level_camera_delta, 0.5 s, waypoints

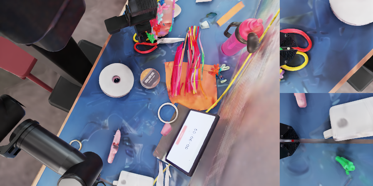R -178 859 -193, -1 100 -1, -40 -1 -91, 4. L 5 819 390, 0 100 2, -32 -2 95, 4. Camera 875, 0 98 18, 100 0 0

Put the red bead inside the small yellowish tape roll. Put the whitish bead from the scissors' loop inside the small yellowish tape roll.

R505503503500500499498 L496491428498492500498
